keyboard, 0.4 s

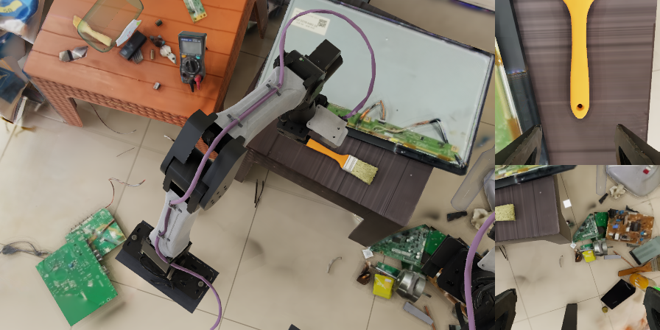R 348 745 29, 25 89 37, 82 1 -57, 90. L 128 957 328, 21 97 -12, -50 0 -87, 51. Camera 1021, 0 97 25, 100 0 0

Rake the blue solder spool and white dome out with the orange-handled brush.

L> d1 f1 x1
